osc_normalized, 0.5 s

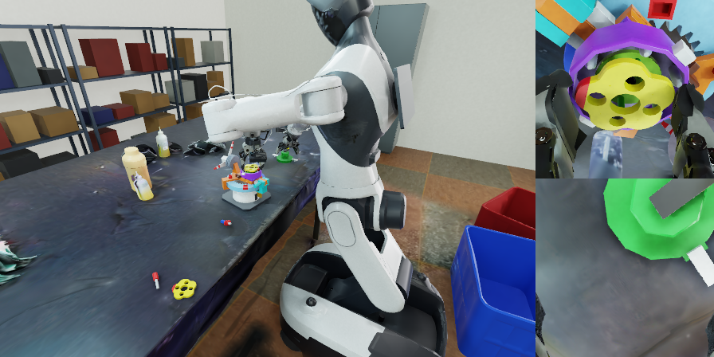R 402 -308 67, 40 -17 -90, -58 -81 -10, 120. L 340 119 170, 2 1 -100, 76 65 2, 67. Camera -279 985 684, 46 -75 -47, -85 -53 0

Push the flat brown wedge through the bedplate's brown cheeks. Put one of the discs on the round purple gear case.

[0.025, -0.128, -0.068, -0.111, -0.012, 0.077, -1.00, 0.001, -0.002, 0.001, 0.000, 0.000, 0.000, 0.56]
